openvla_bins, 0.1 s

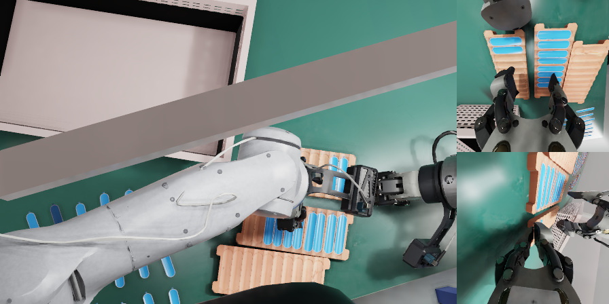R 200 65 1169, -81 15 57, -58 -9 -81, 0. L 108 75 1139, 26 19 95, -16 97 -16, 62. Camera 1186, 0 -16 -99

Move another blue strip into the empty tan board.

128 128 128 128 128 128 0 135 124 130 128 129 128 131
